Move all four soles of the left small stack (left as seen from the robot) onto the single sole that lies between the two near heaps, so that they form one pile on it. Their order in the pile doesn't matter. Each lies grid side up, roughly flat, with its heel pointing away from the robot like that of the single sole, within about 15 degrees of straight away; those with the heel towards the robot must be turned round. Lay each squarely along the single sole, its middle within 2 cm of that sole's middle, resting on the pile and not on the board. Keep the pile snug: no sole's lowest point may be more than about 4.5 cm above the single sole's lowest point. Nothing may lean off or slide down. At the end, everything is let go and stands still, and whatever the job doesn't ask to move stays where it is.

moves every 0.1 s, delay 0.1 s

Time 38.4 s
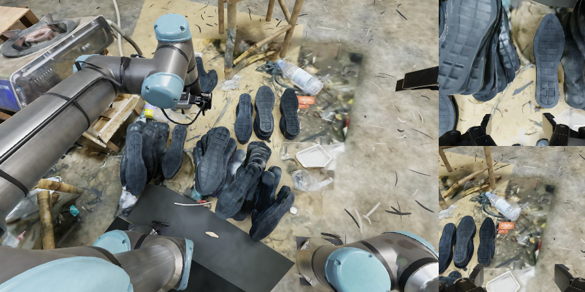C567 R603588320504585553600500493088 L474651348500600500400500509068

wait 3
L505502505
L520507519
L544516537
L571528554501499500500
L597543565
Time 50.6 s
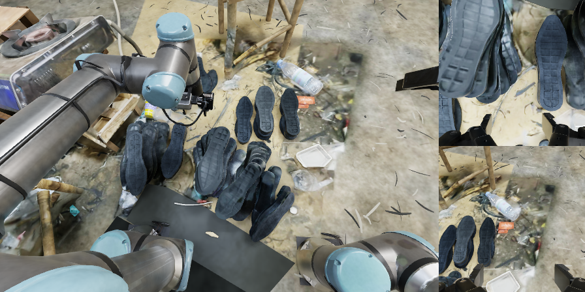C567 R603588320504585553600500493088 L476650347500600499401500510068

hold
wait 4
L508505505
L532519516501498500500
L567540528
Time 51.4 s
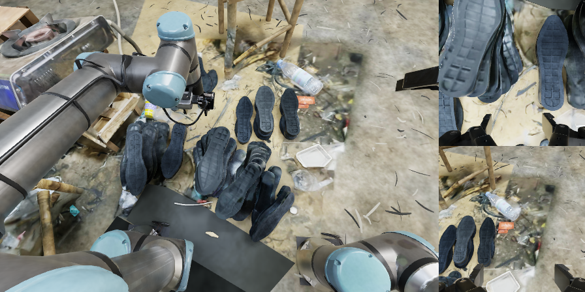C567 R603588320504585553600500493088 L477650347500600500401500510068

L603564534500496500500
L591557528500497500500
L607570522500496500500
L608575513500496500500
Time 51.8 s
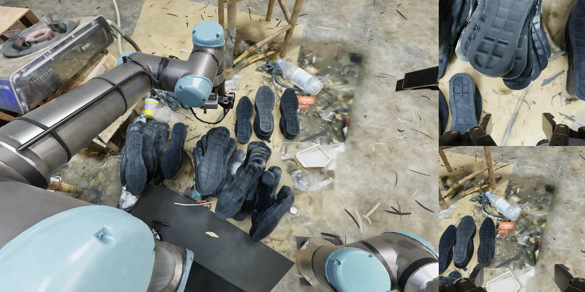C567 R603588320504585553600500493088 L495661354500600500400500508068

L585560507500497500500
L571552502
L546535500
L528522499
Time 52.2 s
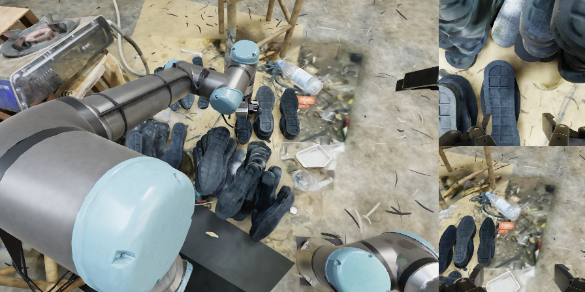C567 R603588320504585553600500493088 L517676357500600500400500505068

L515513499
L507507500
L503504500
L501503500
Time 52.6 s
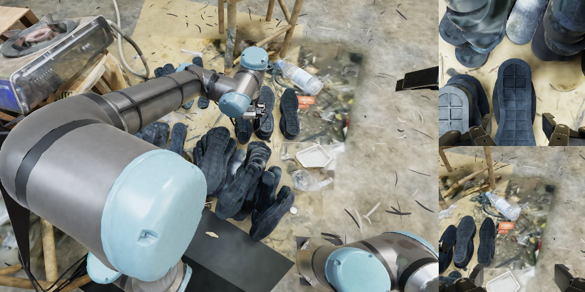C567 R603588320504585553600500493088 L522679357500600500400500505068

L501502500
hold
hold
hold
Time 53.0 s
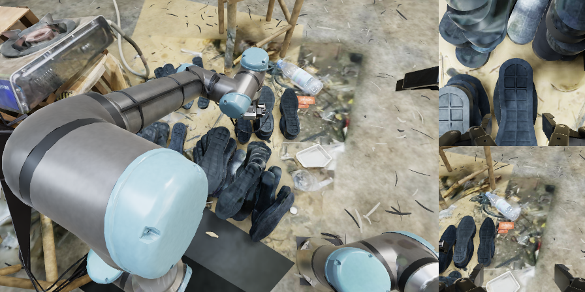C567 R603588320504585553600500493088 L522680357500600500400500505068

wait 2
L499505500
L499511500
L499517501
L499522500
L499524500
L499525500
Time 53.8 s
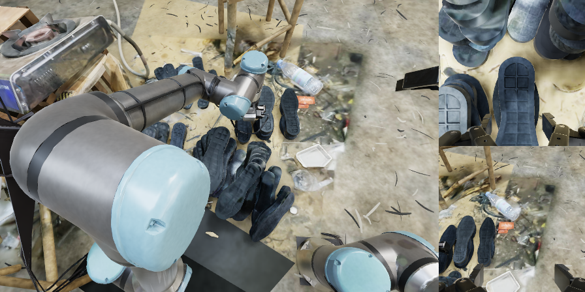C567 R603588320504585553600500493088 L522684357500600500400500505068

L499521499
L499519499
L499518499
L499515499
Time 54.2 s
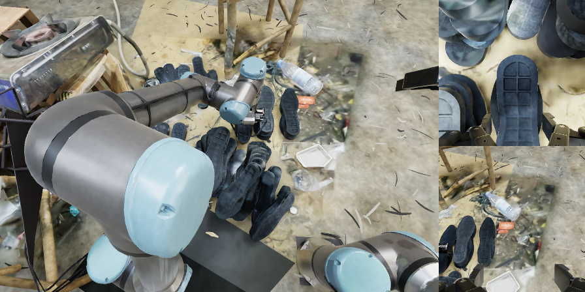C567 R603588320504585553600500493088 L522688357500600500400500505068

L499513500
L499509500
L499506500
L499503500500499500473
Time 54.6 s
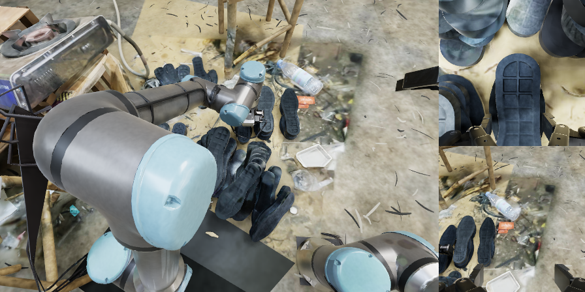C567 R603588320504585553600500493088 L522691357500600500400500505068

L499502499500499500473
L499501499500499500473
L499500499
L499499499500500500483
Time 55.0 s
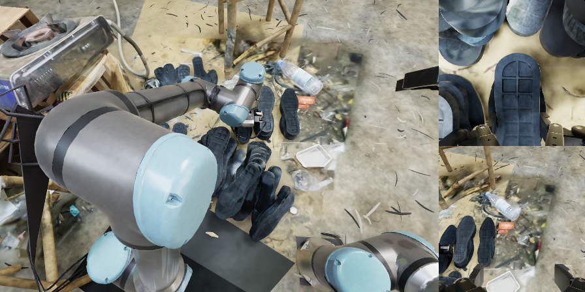C567 R603588320504585553600500493088 L522692357500600500400500504057

L499498499500500500483
L499495500500500500484
L499491501
L496486505
L494481510
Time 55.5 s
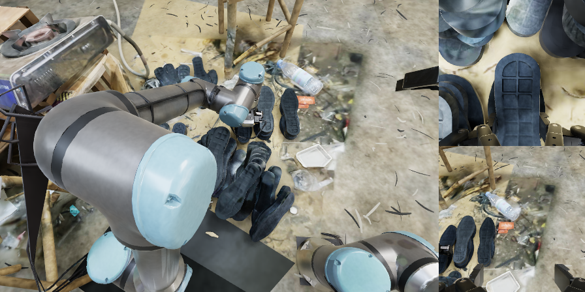C567 R603588320504585553600500493088 L522692357500600500400500504056

L492476515
L489474517
L487473518
L486473518
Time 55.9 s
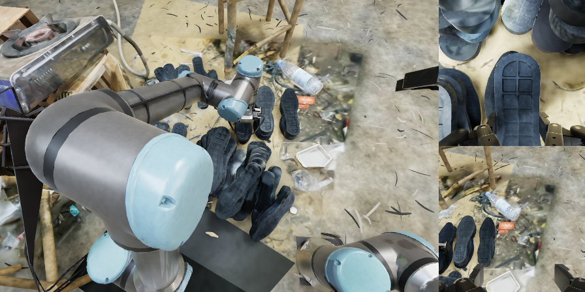C567 R603588320504585553600500493088 L520688359500600500400500504056

L486473517500498500490
L486474516500495500490
L486476515500490500490
L486478514500486500490
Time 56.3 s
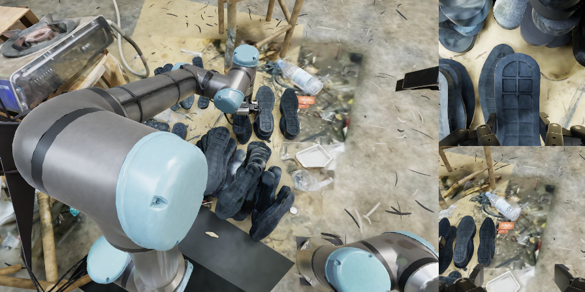C567 R603588320504585553600500493088 L516682363500600499400500502056

L486479512501482500490
L487480511501478500490
L487481510501474500490
L488482510501471500490
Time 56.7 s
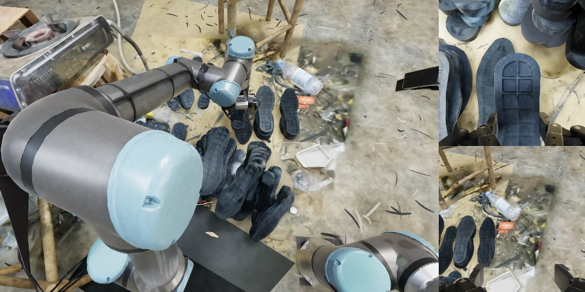C567 R603588320504585553600500493088 L513678366500600499401500485056

L488483509501469500490
L488484509500468500490
L488484508500467500490
L488485508500467500490
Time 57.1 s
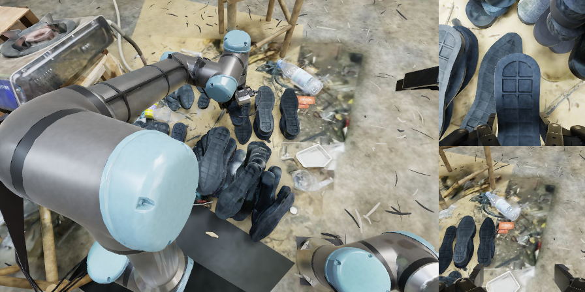C567 R603588320504585553600500493088 L510675368500600499407499463056

L488485508501467500490
L488485508501467500490
L488485507501466500490
L487485507501466500490
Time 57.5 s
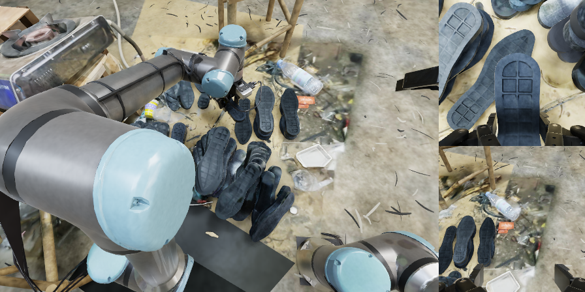C567 R603588320504585553600500493088 L506672370500600499423499436056

L487485507501466500490
L486485507501466500490
L486485507501467500490
L486486507500467500490
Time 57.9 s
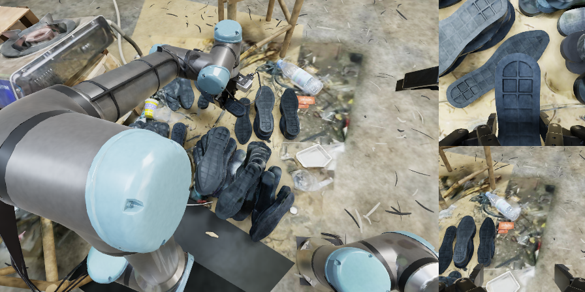C567 R603588320504585553600500493088 L504670371500600499441499419056

L486486506500467500490
L486486506500466500490
L487486506501466500490
L487486506501466500490
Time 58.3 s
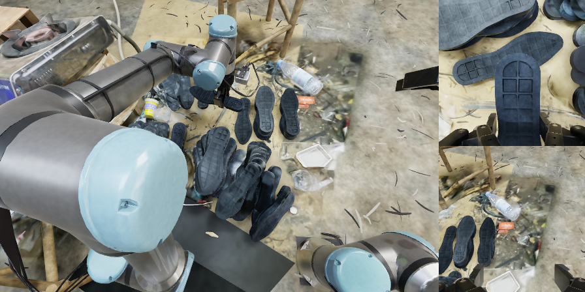C567 R603588320504585553600500493088 L500667372500600499466499406056

L487486506501466500490
L486486506501467500490
L486486506501467500490
L485486505501467500490
